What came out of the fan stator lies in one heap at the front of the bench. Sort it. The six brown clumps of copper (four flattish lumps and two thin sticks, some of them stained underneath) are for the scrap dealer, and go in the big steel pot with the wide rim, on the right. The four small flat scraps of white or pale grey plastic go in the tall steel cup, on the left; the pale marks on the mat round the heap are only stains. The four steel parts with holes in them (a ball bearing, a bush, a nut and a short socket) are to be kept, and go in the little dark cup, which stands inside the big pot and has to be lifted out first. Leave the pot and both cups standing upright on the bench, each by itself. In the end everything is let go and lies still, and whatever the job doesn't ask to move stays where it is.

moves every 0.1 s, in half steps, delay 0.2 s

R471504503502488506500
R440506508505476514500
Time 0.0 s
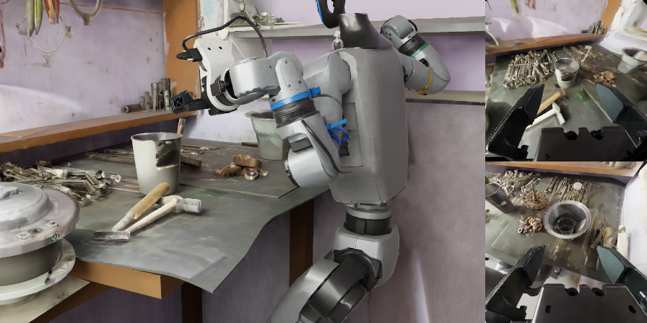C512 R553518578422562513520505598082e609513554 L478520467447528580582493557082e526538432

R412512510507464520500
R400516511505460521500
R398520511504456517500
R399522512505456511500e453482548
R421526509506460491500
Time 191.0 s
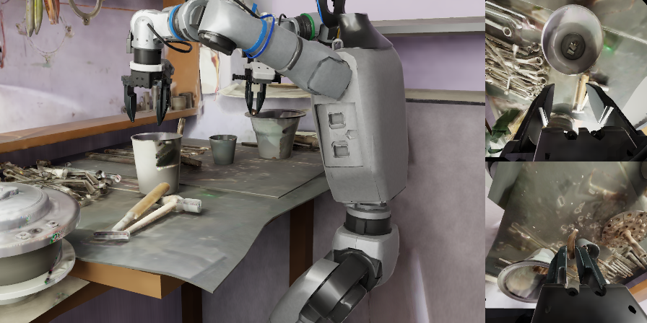C512 R504534552492600495402491481013e553483568 L453531489490599512597512479049e492487455

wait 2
R510486525500520503490
R520472549500540507490
R536476582498542504490
R547490599496530498490
R553498617495522493490
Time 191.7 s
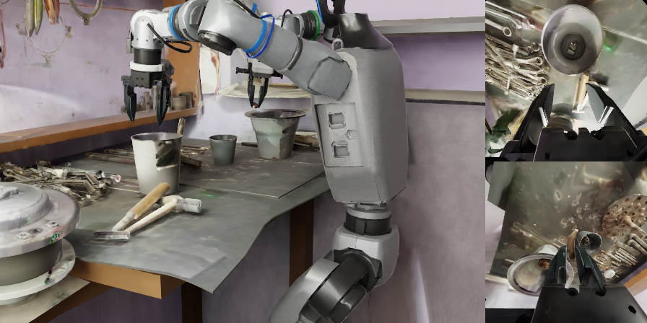C512 R507529559486599496401486499013e558483569 L453531489490599512597512479049e492487455

R555498623495518493490
R545510603494514492490
R536520580496510491490
R524552542494504487490
R514578517492500486490
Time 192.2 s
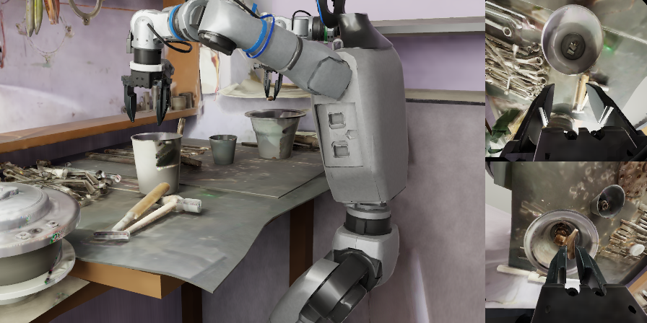C512 R517529581489599493402490514013e566485571 L453531489490599512597512479049e492487455

R507584500492498486490
R506574498494498487490
R504546499497500492490
R506522501
R504508502499500498514
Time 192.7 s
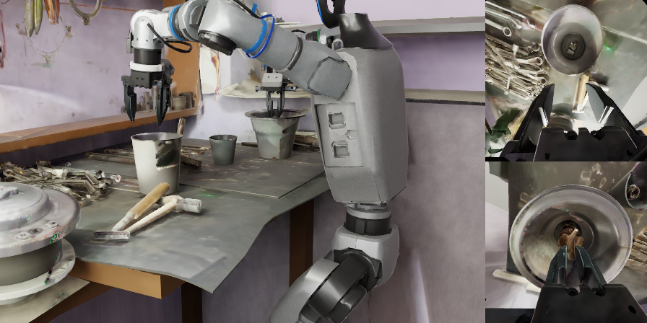C512 R519544584498599487401500515013e563490573 L453531489490599512597512479049e492487455

R504508499499500498512
R504508499500500497509
R504506499
R506506501
R503504500
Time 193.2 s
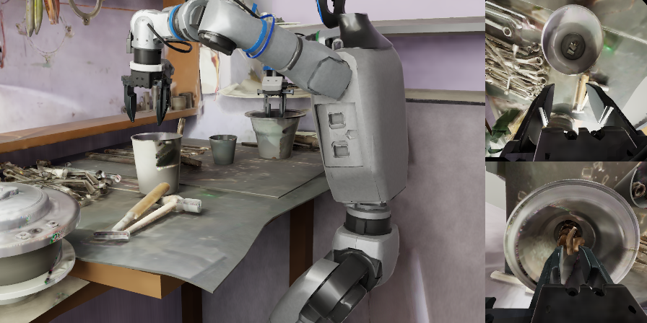C512 R519544584498599487401500516024e563491573 L453531489490599512597512479049e492487455

hold
hold
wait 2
R498482501503524508500
R496464505508548514500
R496444505510562518510
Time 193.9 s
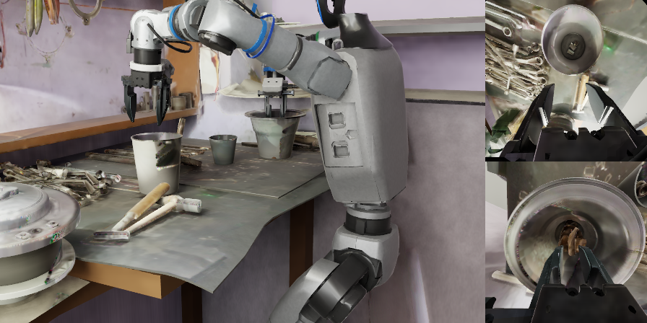C512 R519544584497599488402500518024e564490573 L453531489490599512597512479049e492487455

R495436503510564518510
R496436501508548514522
R497442500506530508517
R499464498502514503509
R500482500501506502500
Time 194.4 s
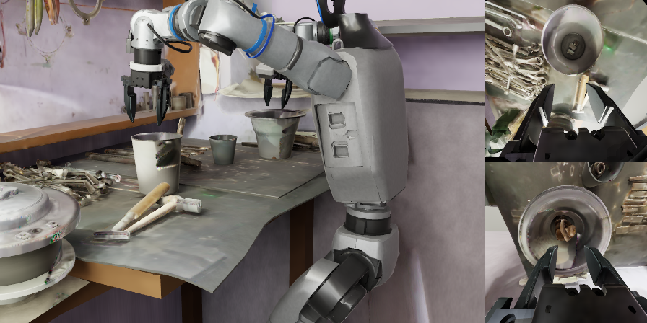C512 R519531586484599500417487554049e570485571 L453531489490599512597512479049e492487455

R500494500
R497494500
R497494500
R497494500
R497494500
hold
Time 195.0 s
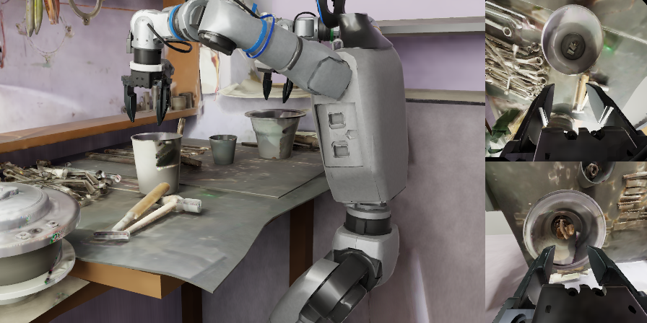C512 R519530586484599500418487556049e570484571 L453531489490599512597512479049e492487455

hold
hold
hold
hold
hold
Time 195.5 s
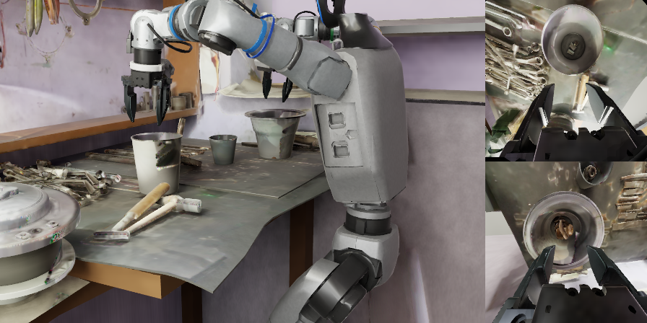C512 R519529586483599500418486556049e570484571 L453531489490599512597512479049e492487455

hold
hold
hold
hold
hold
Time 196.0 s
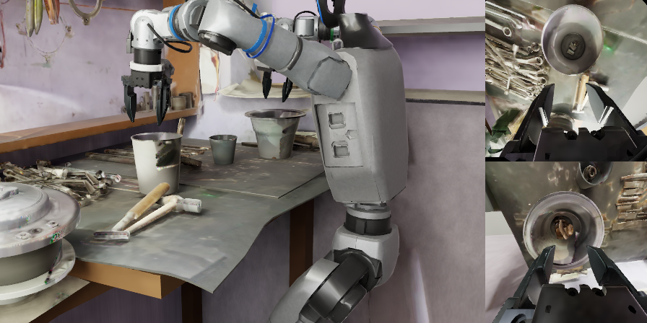C512 R519529586483599500418486556049e570484571 L453531489490599512597512479049e492487455

hold
hold
hold
hold
hold
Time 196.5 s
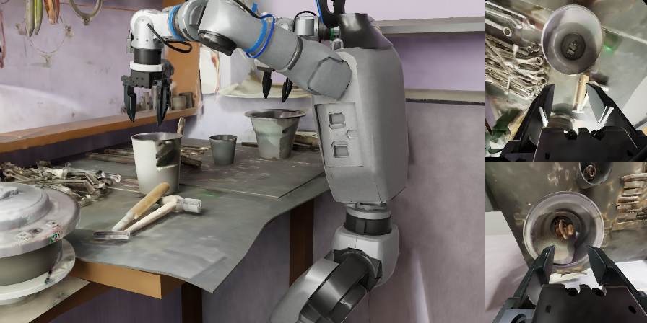C512 R519529586483599500418486556049e570484571 L453531489490599512597512479049e492487455

done
